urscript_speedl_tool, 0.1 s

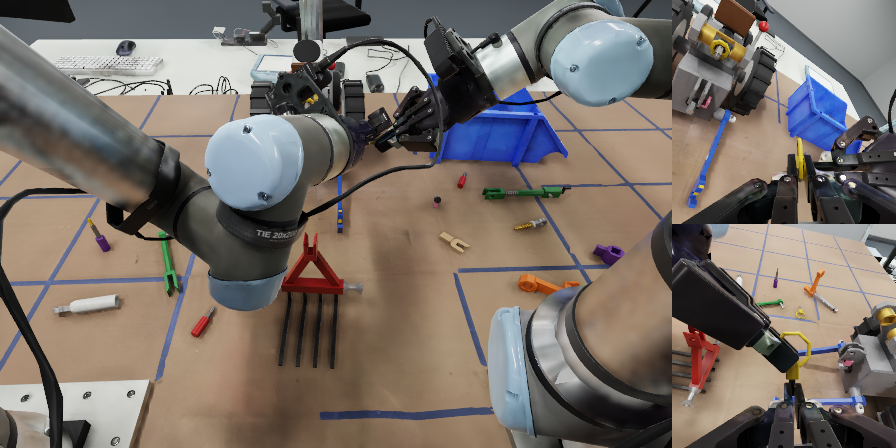R 80 341 534, -77 64 5, -8 -18 98, 5. L 48 321 518, 38 42 83, 78 -63 -4, 9. Camera 562, 1 70 71, 100 -1 0

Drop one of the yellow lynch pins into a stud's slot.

speedl(in_tool([-0.003, -0.002, 0.002, 0.00, 0.00, 0.00]), a=5) # right
rq_move(192) # right
speedl(in_tool([-0.005, -0.003, 0.001, -0.04, 0.06, 0.03]), a=5) # left
rq_move(254) # left
